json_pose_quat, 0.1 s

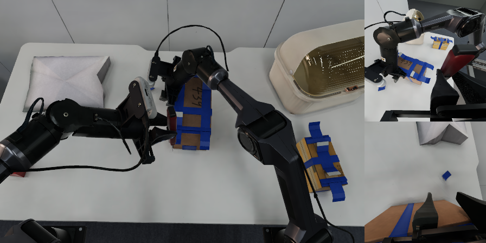R 461 37 119, 16 42 -89, 98 -13 12, 62. L 230 14 317, 19 -81 -56, -96 -28 8, 28. Camera -8 -8 845, 43 -2 -90, -1 -100 2
{"right": {"position": [0.461, 0.037, 0.119], "rotation": [0.103, -0.721, -0.653, -0.207], "gripper": 0.062}, "left": {"position": [0.230, 0.014, 0.317], "rotation": [0.310, 0.718, -0.512, 0.356], "gripper": 0.028}}

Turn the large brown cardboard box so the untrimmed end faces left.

{"right": {"position": [0.462, 0.037, 0.108], "rotation": [0.098, -0.722, -0.655, -0.200], "gripper": 0.061}, "left": {"position": [0.230, 0.013, 0.317], "rotation": [0.310, 0.718, -0.511, 0.356], "gripper": 0.000}}
